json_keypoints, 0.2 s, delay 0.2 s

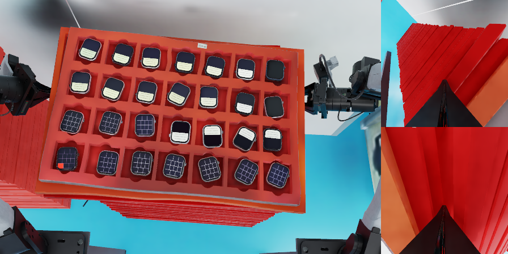R 383 -233 -113, 14 93 -34, -7 -33 -94, 0. L 361 348 -58, 28 -55 -78, 62 -52 59, 0. Camera -2 0 850, 30 1 -95, 3 -100 0
{"right": {"points": [366.6, -344.9, -72.8, 384.0, -229.9, -104.0, 382.5, -236.6, -122.8]}, "left": {"points": [327.7, 414.5, 36.0, 367.2, 342.7, -52.3, 354.8, 353.1, -64.0]}}

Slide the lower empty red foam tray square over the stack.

{"right": {"points": [362.6, -322.8, -63.2, 376.2, -205.1, -84.8, 374.4, -210.1, -104.1]}, "left": {"points": [320.6, 392.5, 43.0, 357.7, 314.9, -41.3, 345.3, 324.8, -53.5]}}
